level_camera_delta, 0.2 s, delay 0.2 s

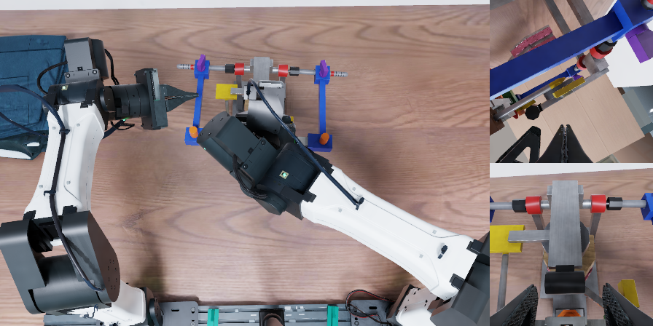R 29 649 316, 5 59 81, 100 -1 -5, 43. L -98 660 363, 86 39 31, -9 -49 86, 0. Camera 891, 0 94 33, 100 0 0

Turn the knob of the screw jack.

R531473467499491501493 L500500500500500500500
